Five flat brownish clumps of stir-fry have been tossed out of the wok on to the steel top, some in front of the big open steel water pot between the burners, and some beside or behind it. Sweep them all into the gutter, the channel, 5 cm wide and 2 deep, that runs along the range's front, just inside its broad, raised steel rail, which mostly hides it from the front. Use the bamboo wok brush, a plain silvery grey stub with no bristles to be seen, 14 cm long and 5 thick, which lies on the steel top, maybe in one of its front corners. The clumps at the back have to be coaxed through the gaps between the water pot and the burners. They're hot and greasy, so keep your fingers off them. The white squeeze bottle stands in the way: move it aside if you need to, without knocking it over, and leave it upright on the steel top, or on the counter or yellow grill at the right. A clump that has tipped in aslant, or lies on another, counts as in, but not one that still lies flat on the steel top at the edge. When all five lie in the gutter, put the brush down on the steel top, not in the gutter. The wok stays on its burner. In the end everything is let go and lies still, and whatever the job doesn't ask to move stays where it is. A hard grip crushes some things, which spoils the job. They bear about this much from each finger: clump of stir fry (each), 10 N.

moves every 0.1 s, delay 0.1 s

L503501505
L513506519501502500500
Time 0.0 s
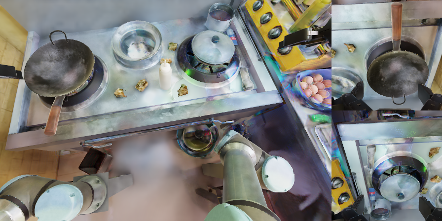C570 R595591335492588547401498488088 L381592306493589545401498488088

L528512538503505501500
L546521556504508501500
L564528566505510501500
L582536570505511501500
L598542567506513501500
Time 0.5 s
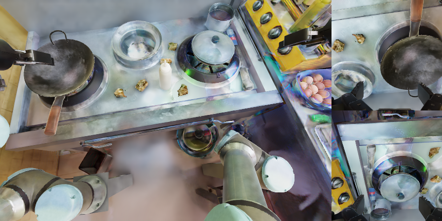C570 R595591335492588547401498488088 L399599327497586551400497498088

L611548558507513500500
L620552545508514499500
L623554529507514498500
L621554514507514498500
L612551500506512497500
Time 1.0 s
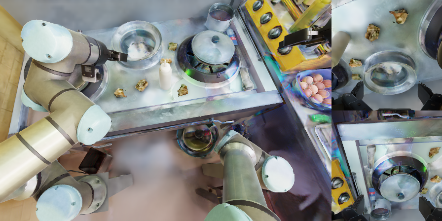C570 R595591335492588547401498488088 L450621349509580559402498519088

L598546489506511497500
L580539484504509497500
L560530484503507498500
L537519489502504499500
L516509494
